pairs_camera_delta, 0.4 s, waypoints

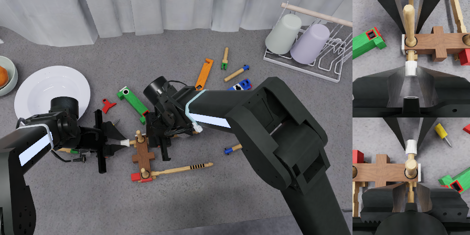R -76 60 755, -44 41 80, -17 -91 37, 18. L -149 72 749, 62 17 76, 17 92 -34, 20. Camera 756, 1 -38 -92

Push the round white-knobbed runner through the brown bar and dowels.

R: grip=-1 | L: position x=+12 y=-2 z=+2 rotation rx=+0.0 ry=-0.4 rz=+0.1 grip=-20
